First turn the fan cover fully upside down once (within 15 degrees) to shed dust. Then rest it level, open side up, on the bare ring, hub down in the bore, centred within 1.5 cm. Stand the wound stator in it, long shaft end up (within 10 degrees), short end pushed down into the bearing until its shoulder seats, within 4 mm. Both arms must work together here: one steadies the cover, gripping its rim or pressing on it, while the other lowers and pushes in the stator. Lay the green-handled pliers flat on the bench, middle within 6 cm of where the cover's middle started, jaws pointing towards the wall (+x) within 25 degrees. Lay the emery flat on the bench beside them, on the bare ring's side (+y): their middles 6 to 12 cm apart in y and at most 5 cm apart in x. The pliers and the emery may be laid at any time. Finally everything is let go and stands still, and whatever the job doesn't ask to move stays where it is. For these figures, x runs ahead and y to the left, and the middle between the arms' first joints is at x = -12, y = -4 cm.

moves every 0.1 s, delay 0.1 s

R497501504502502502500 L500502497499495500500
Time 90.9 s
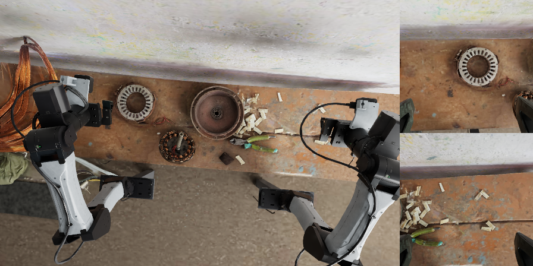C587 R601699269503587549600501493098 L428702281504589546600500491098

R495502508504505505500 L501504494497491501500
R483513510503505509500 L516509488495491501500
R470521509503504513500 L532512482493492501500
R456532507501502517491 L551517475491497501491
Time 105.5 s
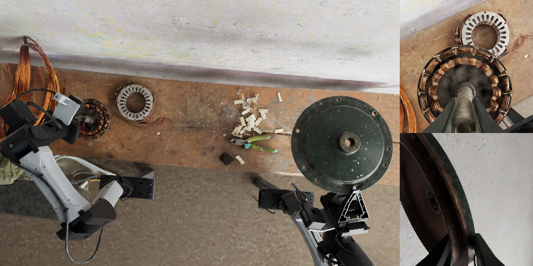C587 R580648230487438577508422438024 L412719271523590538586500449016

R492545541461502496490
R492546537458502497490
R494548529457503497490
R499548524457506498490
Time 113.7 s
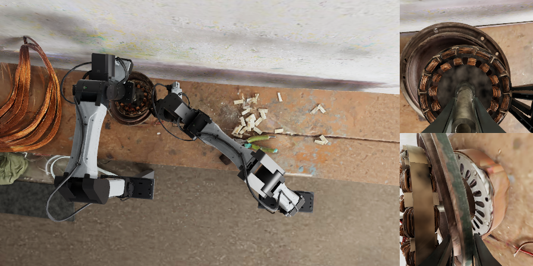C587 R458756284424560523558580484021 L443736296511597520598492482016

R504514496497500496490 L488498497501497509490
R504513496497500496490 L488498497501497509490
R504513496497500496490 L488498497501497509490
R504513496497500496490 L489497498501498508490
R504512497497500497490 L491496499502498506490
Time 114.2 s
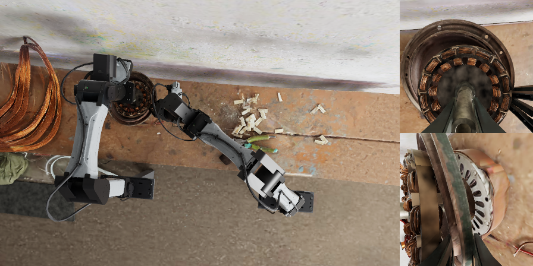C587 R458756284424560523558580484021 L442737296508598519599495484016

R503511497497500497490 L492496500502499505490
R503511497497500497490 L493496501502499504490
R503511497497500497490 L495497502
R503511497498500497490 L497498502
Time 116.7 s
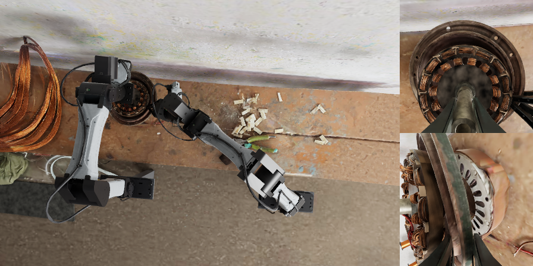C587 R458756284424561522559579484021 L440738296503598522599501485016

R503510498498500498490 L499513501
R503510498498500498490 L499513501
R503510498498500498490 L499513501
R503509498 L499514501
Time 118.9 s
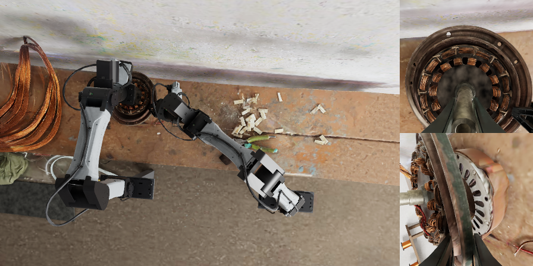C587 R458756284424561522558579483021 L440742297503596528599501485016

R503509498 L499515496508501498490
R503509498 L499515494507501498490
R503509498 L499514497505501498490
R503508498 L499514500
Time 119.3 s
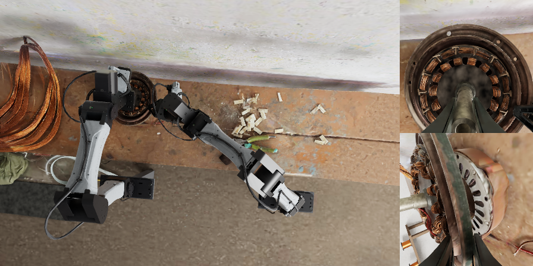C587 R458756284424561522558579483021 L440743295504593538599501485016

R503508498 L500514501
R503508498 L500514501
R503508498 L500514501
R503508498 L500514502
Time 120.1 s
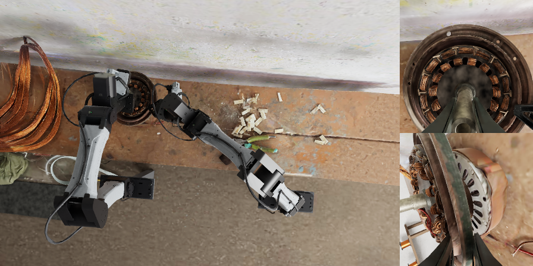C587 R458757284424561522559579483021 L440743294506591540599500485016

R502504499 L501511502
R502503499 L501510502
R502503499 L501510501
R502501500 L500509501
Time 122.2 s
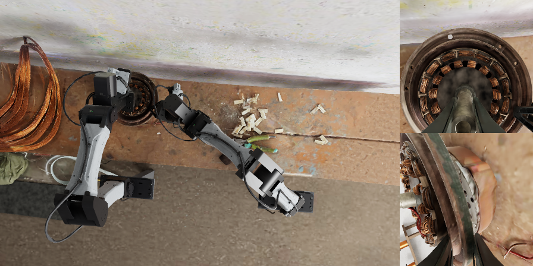C587 R459761284425562521560578483022 L440744296506591541599501484016

R504503496 L502503492497499501490
R504502496 L502503492497499500490
R504501496 L502503492496499500490
R504501496 L502503492497499500490
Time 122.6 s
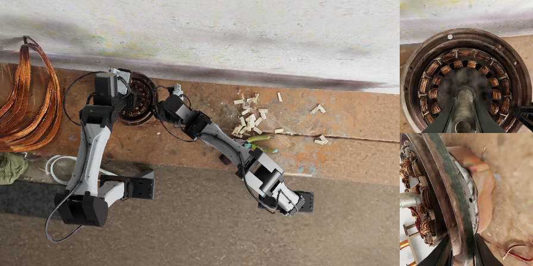C587 R459761283424561522559579484022 L440744295506591541599501484016

R504501496 L501503492497499500490
R504501496 L501503492496499500490
R504501496 L501503492496499500490
R503500497 L501503493497499500490
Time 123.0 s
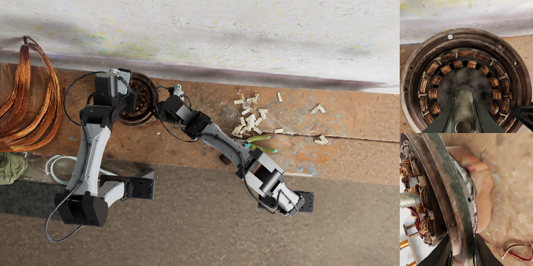C587 R459761283424561522559579483023 L441744295506591541599501484016

R502500498 L500502493497499500490
R501499498 L499502494497499500490
R501499498 L499502494497499500490
R501499499 L499502494497499500490
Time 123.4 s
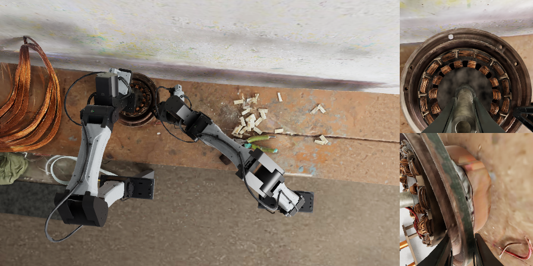C587 R460762283425562522560579483023 L441745295506591541599501484016

L499502494
L499502494
L499502494
L499502495
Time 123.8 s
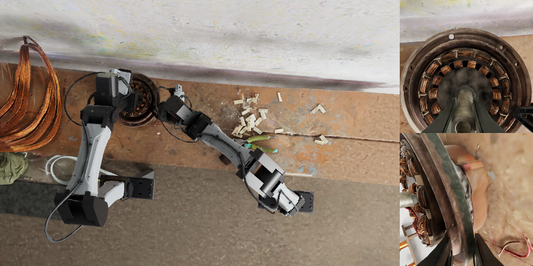C587 R460762283425562522560578483023 L441745295506591540599500485016

L499502495
L499502495
L499501495
L499501495
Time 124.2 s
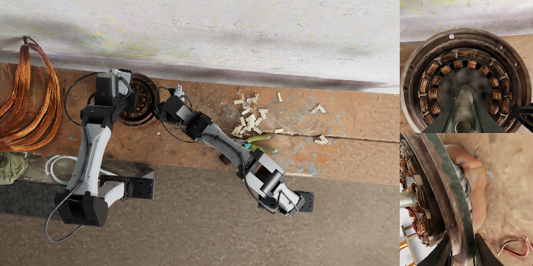C587 R460762282425563521560578482023 L441745295506591540599500485016

L499501496
L499501496
L499501496
L499501496
L499501497
L500500498
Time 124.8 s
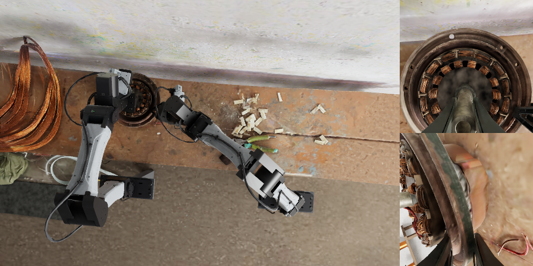C587 R460762282425563521561577482023 L441745295506591540599500485016

L500500498
L500500498
L499500498
L500500498
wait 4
L499501498
L499503497501500500490
L499505496
L499506495503500500490
L499507495
L500507496
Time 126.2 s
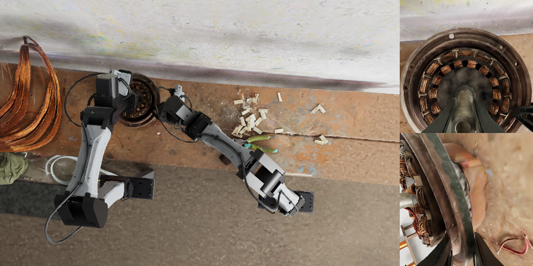C587 R460762282425563521561577482023 L441745294506591541599500485016

L500507497
L500507498
L499507498
L499507498
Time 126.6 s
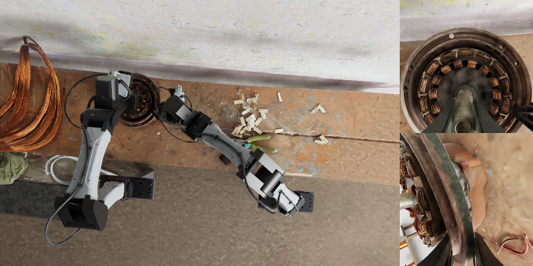C587 R460762282425563521561577482023 L441745294507590542599500485016

L499507498
L500507499
L500507499
L500507499
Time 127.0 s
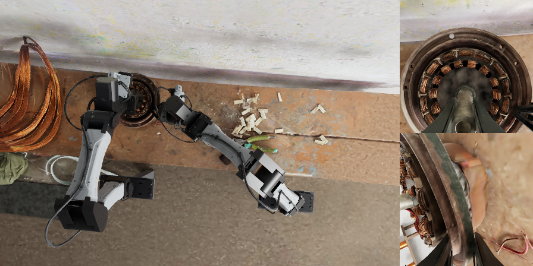C587 R460762282425563521561577482023 L441745294507590543599500485016

L499507499
L499507499
L500507499
L500507498
L500507498
R499499501501500500528 L499507498497500500535
R499499501501500500528 L499507498497500501535
R498497501501500501523 L500505500498500500527
R493487503503500505500 L501491510504500500500
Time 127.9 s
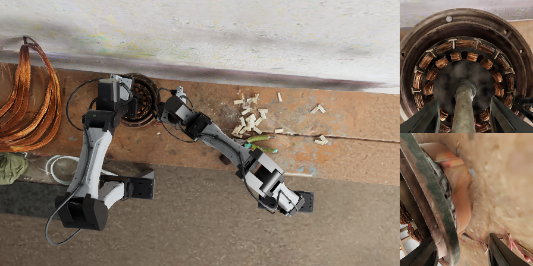C587 R462765281429567519564574480049 L441750290506593536599500485050

R493487503503500505500 L501485514508500499500
R493487503503500505500 L501485513508500499500
R494487503503500505500 L501486513507500499500
R496487503502500504500 L501487505503500500500
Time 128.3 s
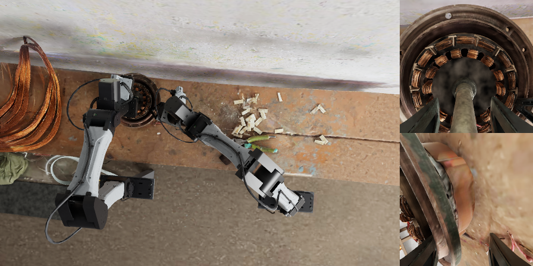C587 R462765281428567520564575481050 L441750291506593537599500485050

R499489501501500503500 L500490496500500500500
R506487497 L499489484496500501500
R511484495500499502500 L497487475493500501500
R522477490500497500500 L501475470495506503508
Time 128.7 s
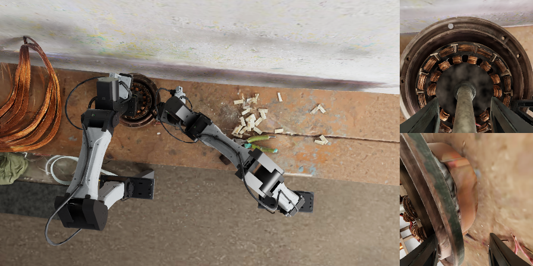C587 R462765281427566521563575481050 L441746291506592538599500485050

R532469487499496499500 L505466466497513504508
R550470476498491492508 L514467462497524507509
R564472471497487488508 L521472460496533509505
R576470472499480482514 L527485459494539511506
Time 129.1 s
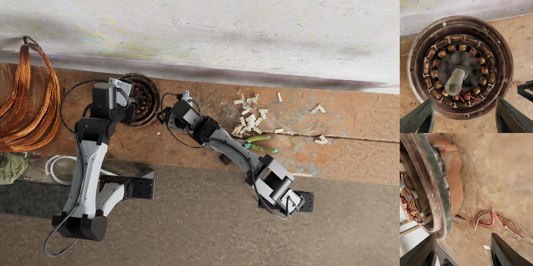C587 R471761276430569516567572484055 L444734284508592540596504471061

R582469472500475478510 L529494460493543512500
R583469478502470475514 L531500461492544512505
R582467482503467473510 L533501464493545512500
R578466489504464473513 L537503465494545512500
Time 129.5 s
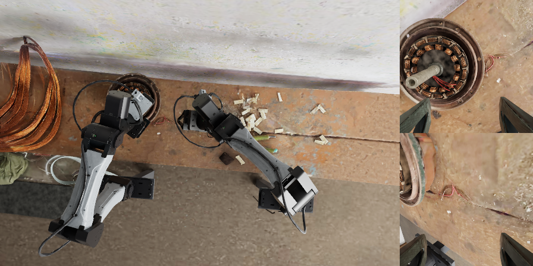C587 R493752273444582506582557501073 L455730274513594532574513434067

R578468491505463472508 L538506467493545512500
R580476494506463471509 L540510468493544513500
R582485496505464470505 L540513470493543514500
R583496498504466469500 L542515469494543514500
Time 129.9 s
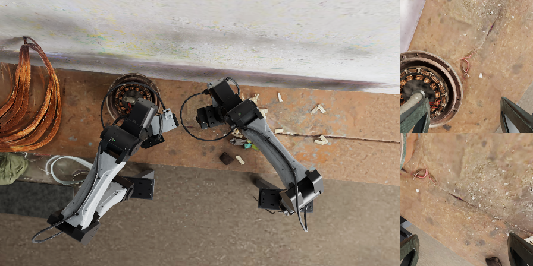C587 R512740276463593502587534534087 L470730264516596523533516407068

R582500502504468470500 L542516470494542514500
R580505501503473474500 L544517470494541514500
R578505501503477478500 L545519471494540514500
R574509495501484484500 L547522470494539513500
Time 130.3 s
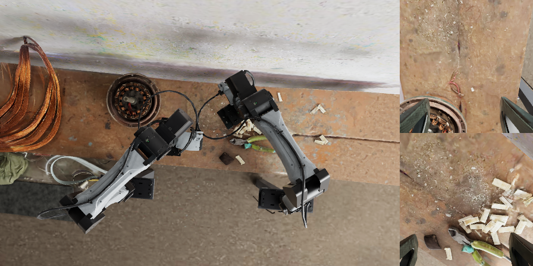C587 R533741280487599503580508560088 L487733255513598513486514402068

R570508489500489488500 L548524470495537513500
R557504487500494493500 L551527471495533512500
R545503487499498497500 L554530472496529511500
R530501489 L554535475496522509500
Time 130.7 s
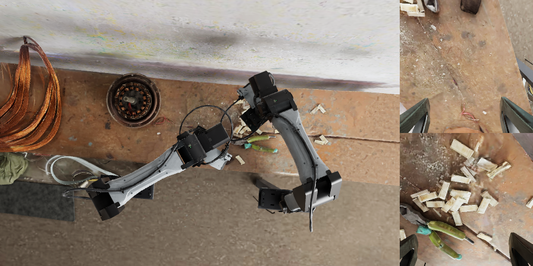C587 R553747279500600501575499567088 L507740247508599506449509415068

R519499489498500499500 L553538476497517507500
R510495492 L543540480498511505500
R507493492 L535540483498507504500
R506492492 L517537488498503505500
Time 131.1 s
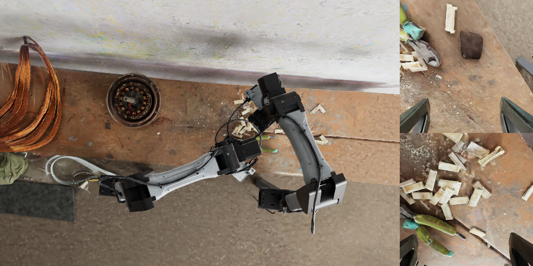C587 R558749278501600500574499567088 L525751239504600504433506426068

R505492491 L507534491498501506500
R505492491 L498527494498500506500
R506492491 L492522496498499506500
R505493492 L489519496497498507500
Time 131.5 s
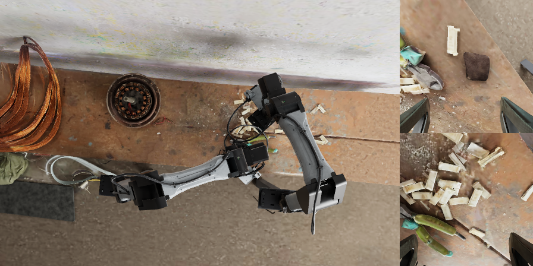C587 R558749278501600501574499567088 L531757237505600504430506429068

R505496492 L488517496497498507500
R502499494 L488516496497498507500
R501501496 L488516495497498507500
L488516495497498508500
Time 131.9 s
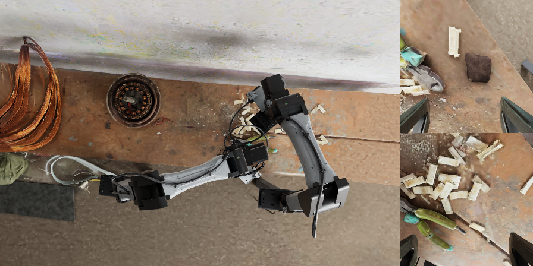C587 R560747276501600500574499567088 L531758238505600504430506429068

L487516495497498508500
L488514496497499507500
L490508496498499505500
L494502497499500503500
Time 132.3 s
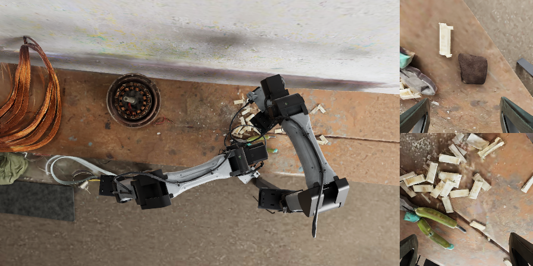C587 R560747276502600500574499567088 L529762237500600502431502428068

L498499498
hold
hold
hold
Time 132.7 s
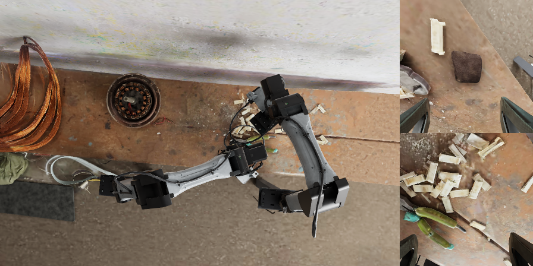C587 R560747276502600500574499567088 L527762236498600502431500428068

L502499500
L502499500
L502499501
L502499501
L502499501
L502499500
L502499500
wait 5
L505503500500499498500
L509506501501498496500
L509513499501498496500
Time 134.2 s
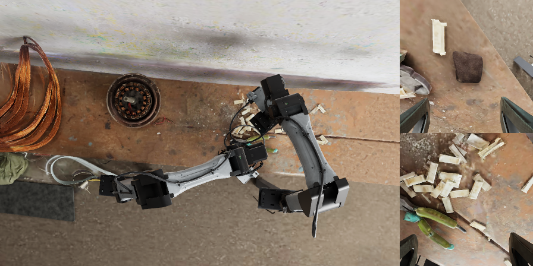C587 R560747276501600500575499567088 L528762237499600502431500427068

L506520496500498497500
L500527494499498499495
L498529493499499500495
L498528495499499501494
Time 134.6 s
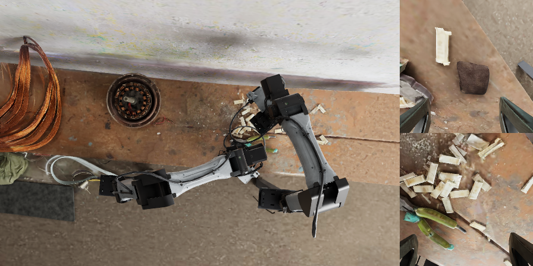C587 R560747276501600500575499567088 L530767236501600502432502427065

L499526495
L497522496499499501500
L495520496
L497514497
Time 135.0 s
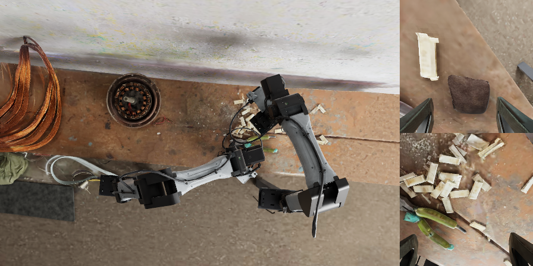C587 R560747276501600500575499567088 L529774235500600502432501427061

L498510498
L498510498500499501492
L497511497500499501492
L496512498500499501489
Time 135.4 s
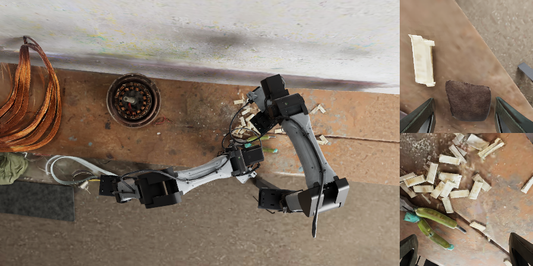C587 R560747276501600500575499567088 L529775235500600502432501427056

L494514498499499502493
L495514498500499502490
L496514500501499501493
L497514501501499501490
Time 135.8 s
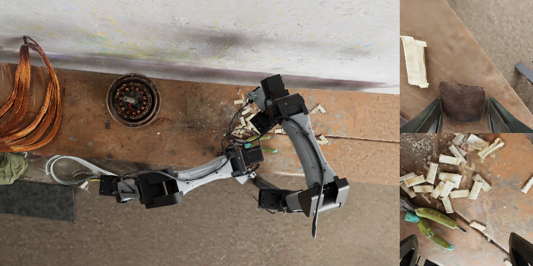C587 R560747276501600500575499567088 L528775234499600500432499427045

L498514502501499501493
L499514502502499500490
L499514503502499500493
L499514503502499500495
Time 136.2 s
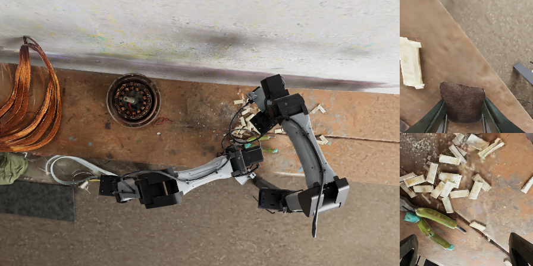C587 R560747276501600500575499567088 L528775233498600499432498427034

L499514502502499500495
L499514502502499500495
L500514502502499500505
L499514502
L500514502
L499514502
L499514502
L500514502
L499514502
L499514502
L500514502
L499514502
L493505501501501503500
L486496501500503505500
L479481512501502503500
L473466524501501500500
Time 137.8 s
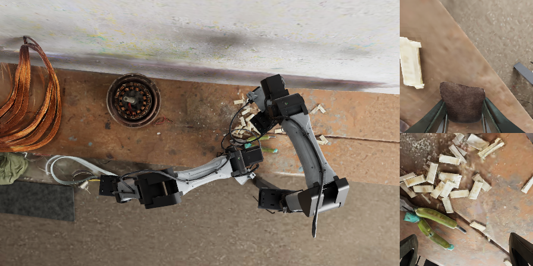C587 R560747276501600500575499567088 L527775233498600499431498427034

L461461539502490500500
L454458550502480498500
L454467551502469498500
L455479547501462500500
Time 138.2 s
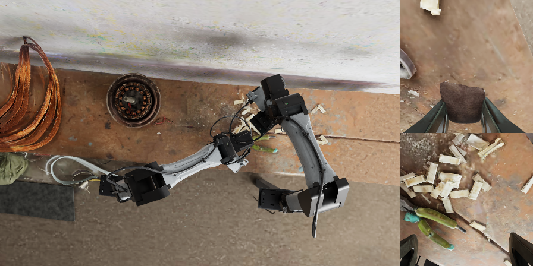C587 R560747276501600500575499567088 L520769244498600500438499422034

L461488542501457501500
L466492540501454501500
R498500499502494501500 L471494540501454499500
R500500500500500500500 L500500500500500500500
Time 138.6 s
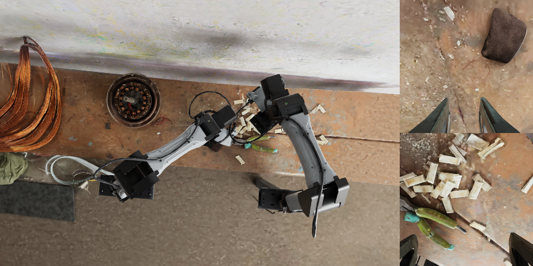C587 R560747276501600500574499567088 L507767262498600500480500402029

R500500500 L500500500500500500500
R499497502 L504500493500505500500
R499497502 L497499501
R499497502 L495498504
